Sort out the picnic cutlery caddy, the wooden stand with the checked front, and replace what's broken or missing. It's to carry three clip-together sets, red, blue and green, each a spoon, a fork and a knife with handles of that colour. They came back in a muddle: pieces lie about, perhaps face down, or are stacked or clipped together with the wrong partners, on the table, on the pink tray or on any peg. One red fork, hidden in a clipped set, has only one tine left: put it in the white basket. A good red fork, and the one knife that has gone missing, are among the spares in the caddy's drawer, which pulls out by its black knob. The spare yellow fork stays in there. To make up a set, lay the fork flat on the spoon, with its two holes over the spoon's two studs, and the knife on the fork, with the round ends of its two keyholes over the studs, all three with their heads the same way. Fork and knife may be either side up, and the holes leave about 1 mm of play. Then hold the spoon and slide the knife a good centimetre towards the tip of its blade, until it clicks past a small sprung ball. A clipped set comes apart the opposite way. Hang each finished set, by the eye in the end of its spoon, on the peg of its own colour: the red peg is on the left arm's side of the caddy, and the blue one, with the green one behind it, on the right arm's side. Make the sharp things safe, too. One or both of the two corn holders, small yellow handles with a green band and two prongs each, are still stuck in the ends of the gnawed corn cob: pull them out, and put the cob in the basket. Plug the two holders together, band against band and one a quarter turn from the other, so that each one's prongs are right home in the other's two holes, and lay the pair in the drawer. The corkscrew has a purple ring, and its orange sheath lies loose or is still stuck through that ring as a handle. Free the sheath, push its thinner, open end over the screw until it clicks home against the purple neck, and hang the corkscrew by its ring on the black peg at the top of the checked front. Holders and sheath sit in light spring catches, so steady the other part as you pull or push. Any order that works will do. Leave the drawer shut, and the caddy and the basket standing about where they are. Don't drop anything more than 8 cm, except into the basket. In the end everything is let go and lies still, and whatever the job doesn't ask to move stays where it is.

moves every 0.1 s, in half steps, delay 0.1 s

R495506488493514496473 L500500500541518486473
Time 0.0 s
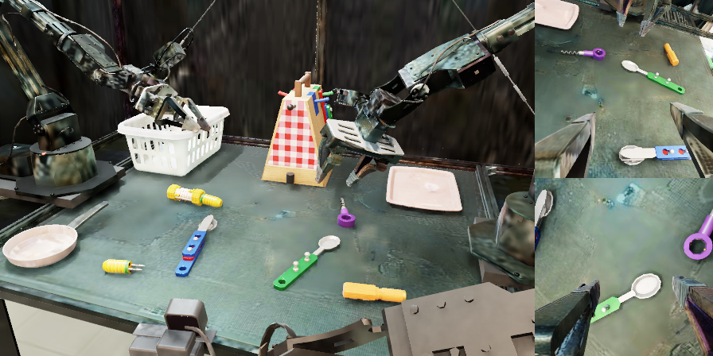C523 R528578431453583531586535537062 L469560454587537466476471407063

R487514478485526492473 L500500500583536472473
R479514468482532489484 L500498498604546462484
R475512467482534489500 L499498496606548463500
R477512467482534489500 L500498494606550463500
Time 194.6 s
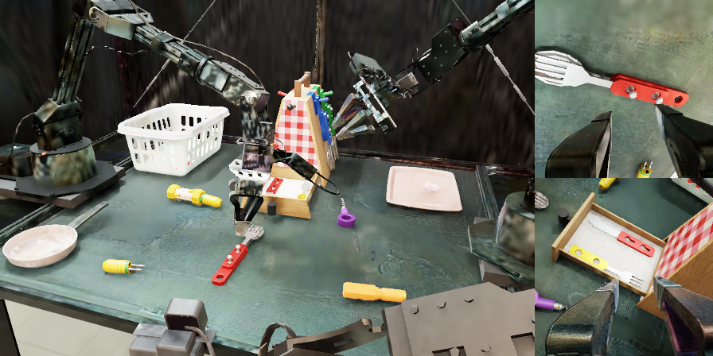C523 R535570473420560501480472594029 L487592418491596474502474403035

R468512455521472466500 L500502494486624472500
R464508464522472469500 L500502494486622472500
R461510476522472469500 L500500494486624472500
R461514484522472469500 L498500493486624472500
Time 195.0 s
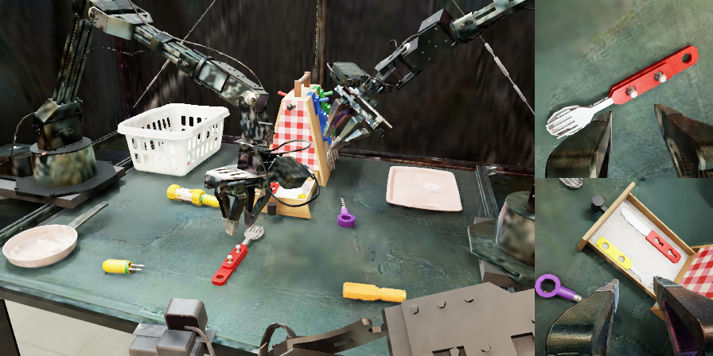C523 R531571465434575496460469586029 L487593418488596476428475435035

R458520494522472469500 L496500493486622472500
R457524499520470468500 L496500493486622474500
R455526505521470466500 L487494470501586480500
R454526509521472466500 L476492447516550485500
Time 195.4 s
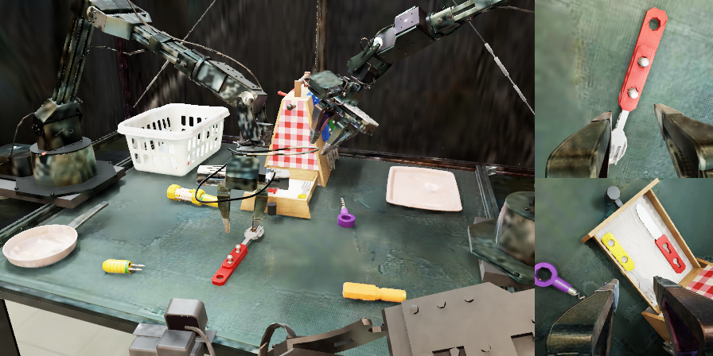C523 R525574463451587497441469574029 L488593418488597480401489505035

R453528515520472468500 L470488422524532486500
R452530519520470468500 L468490416528530486500
R452532525520470468500 L470500422530528487500
R449532529520472470500 L473502429532526487500
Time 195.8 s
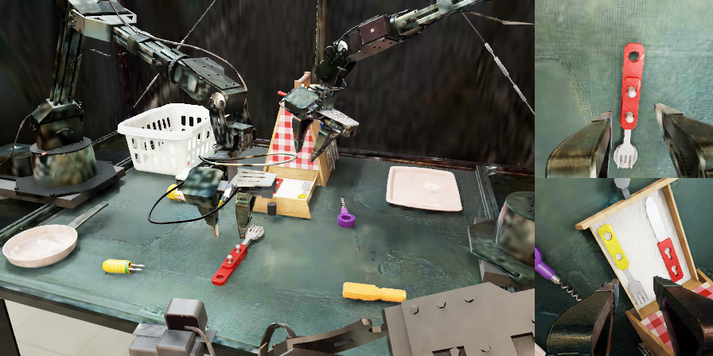C523 R519579465471596501424476560029 L483589406495600497404496526035

R449532529520472470500 L484528457520514493500
R449532530520472468500 L494554482509506498500
R448532528520470468500 L504548501
R448532528520470468500 L504530507
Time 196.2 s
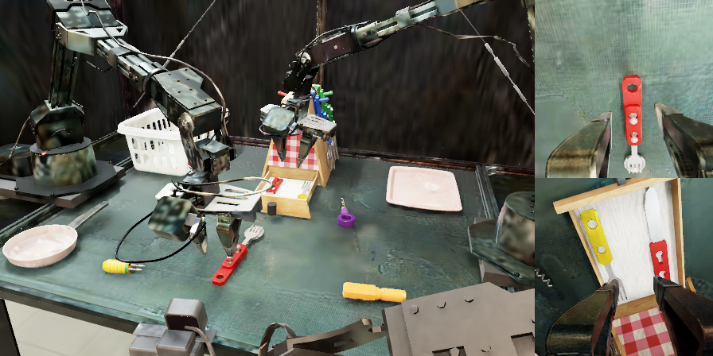C523 R512584471490599508411487545029 L481592398501600507406498535035

R450528527519472472500 L498522508
R455524524517474475500 L496520507
R460520519515478481500 L499520506
R472518514511486490500 L499518506
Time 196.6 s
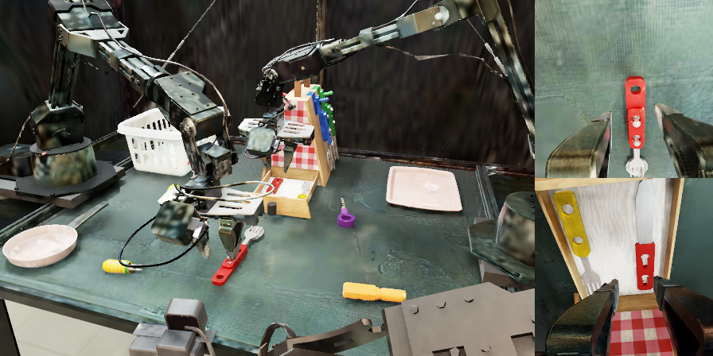C523 R506589476506598518405500531029 L481593399501600507406498535035

R482518508505490497500 L497514503
R486516505502494500500 L498508501
R486514505501494502500 L498506501
R488514507
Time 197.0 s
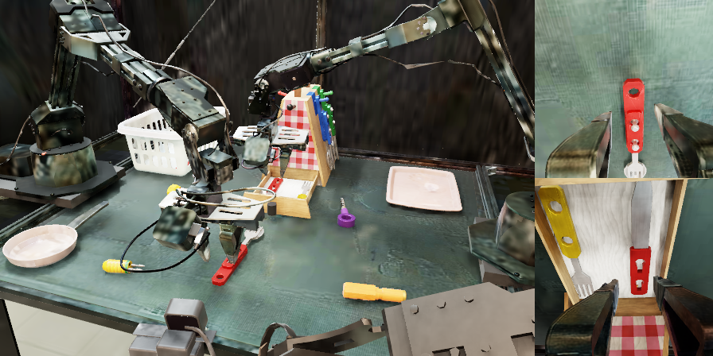C523 R504592477509598520404503528029 L481595399500600508406497534035

R490516506
R494516507
R496512507
R497508505
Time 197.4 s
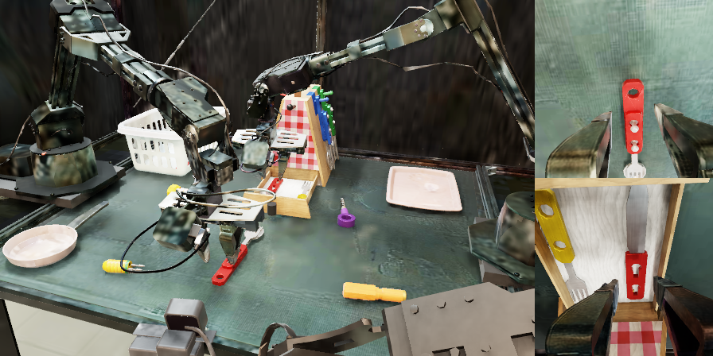C523 R504594477508598520404502528029 L481595399499600508406497534035

R495506503
R495504503
R495504503
R495504503
R496502501
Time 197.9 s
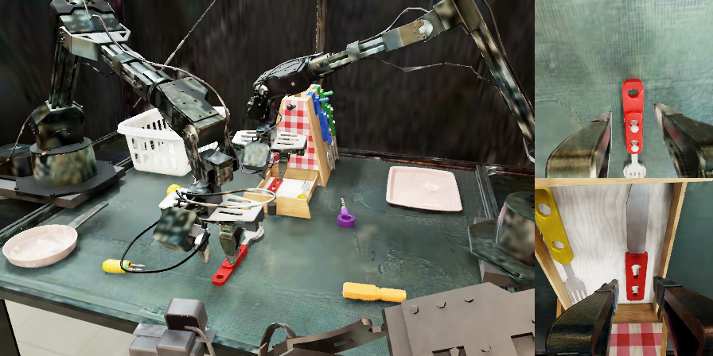C523 R504595478508598520404502527029 L481595399499600508406497534035

hold
hold
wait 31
R500512502 L500514502
R499522504 L498524501
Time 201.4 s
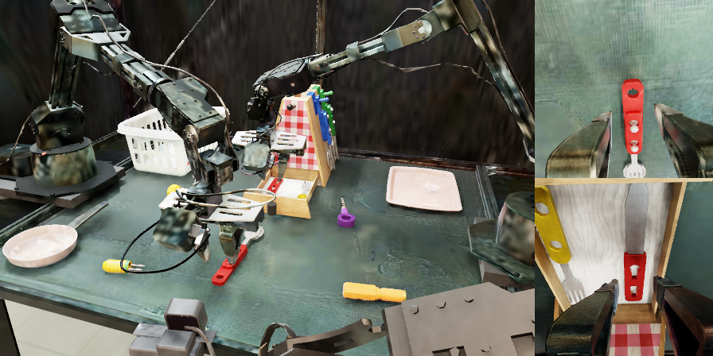C523 R503595478507598521403502526029 L481595399499600508406497534035

R499528504 L500528500
R499524504 L500522500
R503522503 L500518500
R505520505 L500516500
